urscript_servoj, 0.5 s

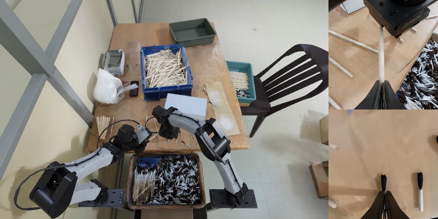R joints 44 130 99 -59 0 60, 311 -11 13, 0 0 -100, -27 -96 0, 5. L joints -30 75 28 0 15 14, 261 106 81, 45 -57 -69, -78 -63 1, 6. Camera -98 -2 952, 54 2 -84, 1 -100 -2
servoj([0.7630, 2.2701, 1.7236, -1.0233, -0.0041, 1.0404]) # right
rq_move(241) # right
servoj([-0.5300, 1.3009, 0.4973, 0.0073, 0.2652, 0.2516]) # left
rq_move(240) # left

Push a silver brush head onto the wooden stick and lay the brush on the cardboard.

servoj([0.7604, 2.2154, 1.7745, -1.0687, -0.0028, 1.0409]) # right
rq_move(255) # right
servoj([-0.5411, 1.3083, 0.5252, 0.0151, 0.2341, 0.2249]) # left
rq_move(255) # left
